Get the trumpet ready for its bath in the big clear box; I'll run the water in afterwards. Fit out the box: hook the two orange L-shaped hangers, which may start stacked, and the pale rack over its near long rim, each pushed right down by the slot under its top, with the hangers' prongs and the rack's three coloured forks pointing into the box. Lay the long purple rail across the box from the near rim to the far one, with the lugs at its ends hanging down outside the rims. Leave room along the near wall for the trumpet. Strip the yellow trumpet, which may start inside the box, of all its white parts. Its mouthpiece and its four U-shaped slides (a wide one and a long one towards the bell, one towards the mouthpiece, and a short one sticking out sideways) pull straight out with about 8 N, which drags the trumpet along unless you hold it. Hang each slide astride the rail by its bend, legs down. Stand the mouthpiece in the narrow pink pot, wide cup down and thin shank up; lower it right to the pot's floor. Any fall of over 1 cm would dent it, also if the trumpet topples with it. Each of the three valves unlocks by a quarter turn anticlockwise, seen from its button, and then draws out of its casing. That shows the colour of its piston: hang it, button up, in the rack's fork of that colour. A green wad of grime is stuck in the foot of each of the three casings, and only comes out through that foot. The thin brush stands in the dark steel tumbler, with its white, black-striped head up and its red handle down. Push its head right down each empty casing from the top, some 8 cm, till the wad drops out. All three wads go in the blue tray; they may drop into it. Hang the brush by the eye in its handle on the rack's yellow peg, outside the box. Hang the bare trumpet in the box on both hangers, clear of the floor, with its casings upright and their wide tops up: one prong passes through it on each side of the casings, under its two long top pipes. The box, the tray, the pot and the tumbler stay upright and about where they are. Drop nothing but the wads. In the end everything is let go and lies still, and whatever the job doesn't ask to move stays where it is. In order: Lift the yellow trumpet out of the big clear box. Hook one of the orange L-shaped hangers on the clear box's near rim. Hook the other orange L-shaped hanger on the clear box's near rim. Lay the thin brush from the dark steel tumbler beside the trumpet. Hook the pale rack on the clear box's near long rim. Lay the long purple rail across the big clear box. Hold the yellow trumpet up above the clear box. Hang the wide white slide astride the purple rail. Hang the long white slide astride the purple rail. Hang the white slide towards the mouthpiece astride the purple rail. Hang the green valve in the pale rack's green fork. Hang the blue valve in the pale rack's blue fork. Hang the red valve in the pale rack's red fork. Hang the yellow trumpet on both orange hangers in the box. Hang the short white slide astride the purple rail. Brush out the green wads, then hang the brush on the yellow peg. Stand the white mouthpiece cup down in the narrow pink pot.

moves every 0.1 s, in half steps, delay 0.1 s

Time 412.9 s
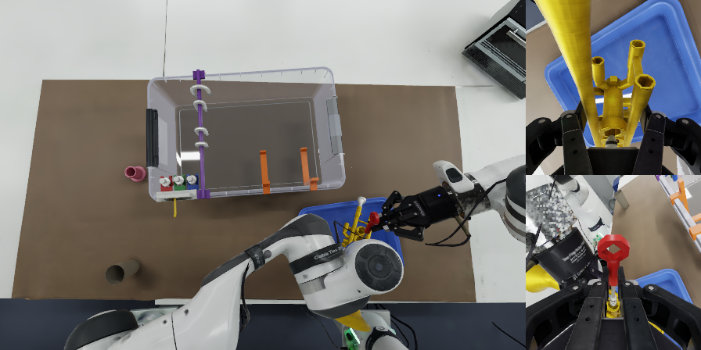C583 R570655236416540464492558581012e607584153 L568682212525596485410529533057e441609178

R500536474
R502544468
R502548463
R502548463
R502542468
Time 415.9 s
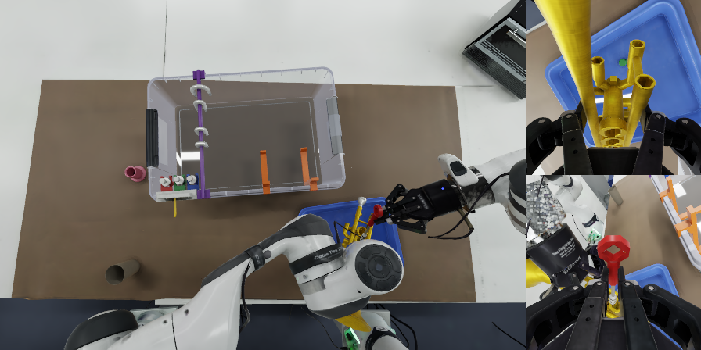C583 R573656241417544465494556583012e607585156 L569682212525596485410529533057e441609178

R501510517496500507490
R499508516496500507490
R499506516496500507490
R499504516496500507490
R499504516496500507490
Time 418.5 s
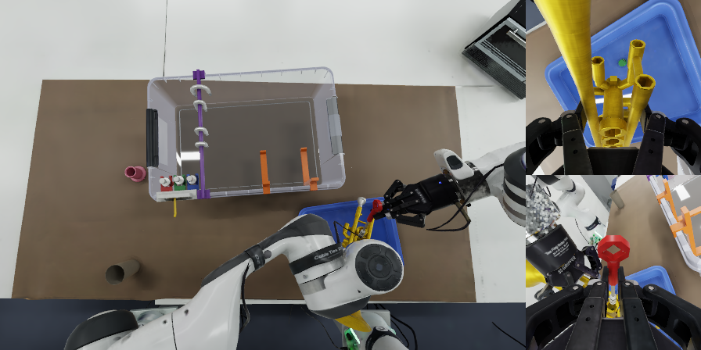C583 R573658244416540464492558581012e607587161 L569682212525596484410529533057e441609178

hold
hold
hold
hold
hold
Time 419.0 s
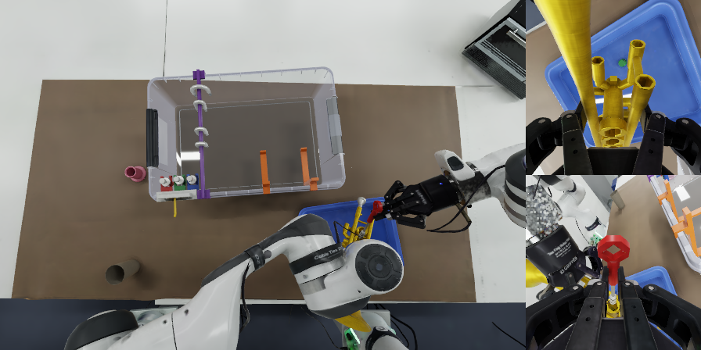C583 R573657243416540464492557582012e607587160 L569682212525596484410529533057e441609178

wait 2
R499510497
R500518493
R500524488499498497490
R501526487
R501534479
R503542473503496495490
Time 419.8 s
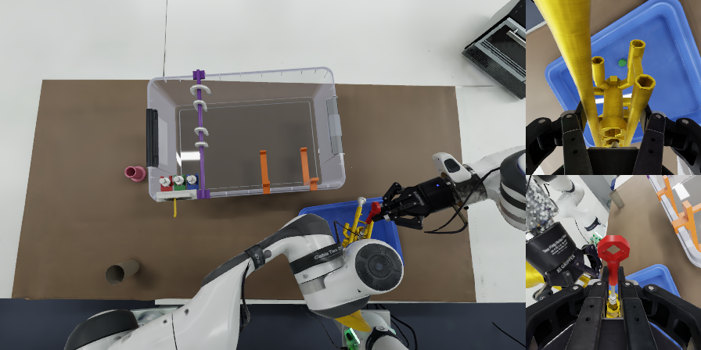C583 R573660242416540464494559580012e607587160 L569682212525596484410529533057e441609178

R502550463505496496490
R502556456506494499490
R502552456507494500490
R502550461507494500490
R503542466507494500490
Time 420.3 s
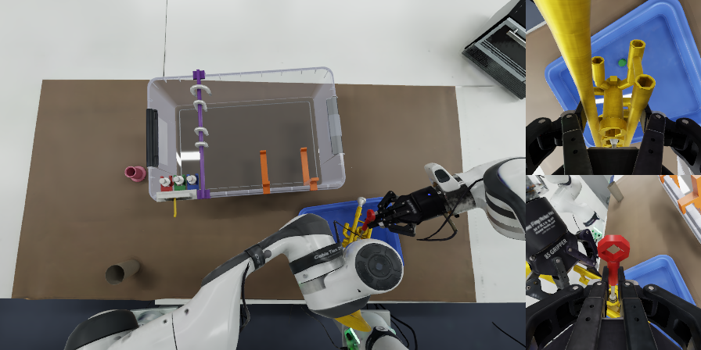C583 R573669236416540464494560580012e607586159 L569683212525596484410529533057e441609179

R502536471507494500490
R504534472507494500490
R504534472507494500490
R505530477508494498490 L502494504
R505524482508494498490 L501490506
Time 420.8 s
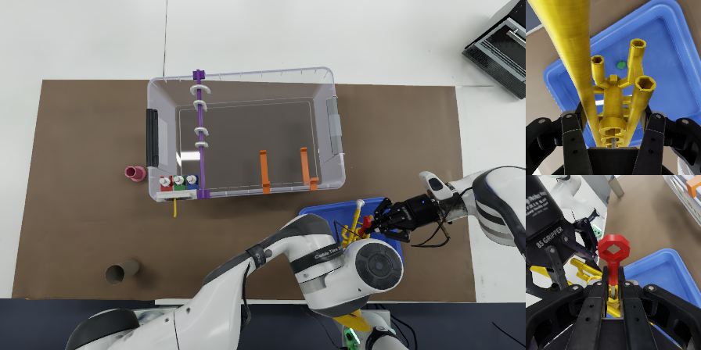C583 R573674233416540464494560580012e608586157 L568683212524596484410529533057e441609179

R504490505507494500490 L501492503
R502456527507496500490
R501452532507496500490 L497502498
R500434545504496500490 L497502498
R498424556 L496504495
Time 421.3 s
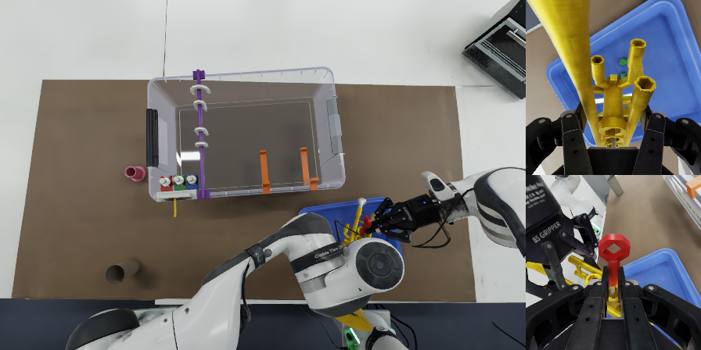C583 R574672234416542464495558581012e608585157 L569682213525595484410529533057e441609179

R496434550 L495504497
R496430554 L495504497
R495434556 L496504500
R496440554 L496502500
R505468555498496503490 L496502500
